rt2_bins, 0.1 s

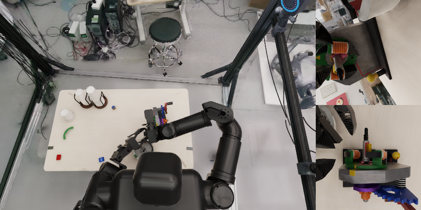R 329 32 153, 25 3 -97, 18 -98 1, 18. L 346 79 97, 69 -67 -26, 70 55 45, 36. Camera 48 -5 1288, 38 0 -93, 0 -100 -1

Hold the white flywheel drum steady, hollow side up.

0 127 128 127 128 128 129 210 128 135 136 128 128 128 158
